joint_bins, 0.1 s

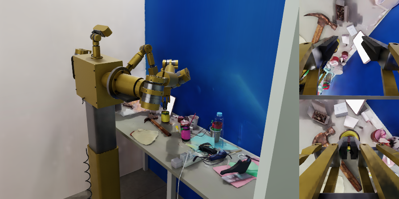R joints -16 103 53 -34 31 88 2, 503 40 124, 20 19 -96, 71 -71 1, 6. L joints 12 92 71 54 10 -122 57, 546 176 184, 11 -23 -97, 89 45 0, 53. Camera -727 -1442 890, 55 76 -34, 81 -59 0

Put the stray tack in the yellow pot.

128 128 128 129 128 128 128 0 128 128 128 128 128 128 128 154
